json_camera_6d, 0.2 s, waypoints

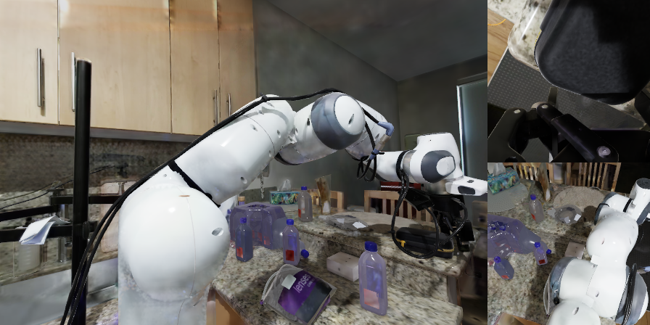R 651 249 600, 25 97 6, 35 -14 93, 79. Camera 404, -3 -100 3
{"arm": {"position": [0.651, 0.249, 0.600], "rotation": [-0.903, 0.214, 0.373, 0.349, -0.144, 0.926], "gripper": 0.079}}

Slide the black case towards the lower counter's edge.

{"arm": {"position": [0.630, 0.259, 0.603], "rotation": [-0.857, 0.159, 0.489, 0.468, -0.156, 0.870], "gripper": 0.079}}
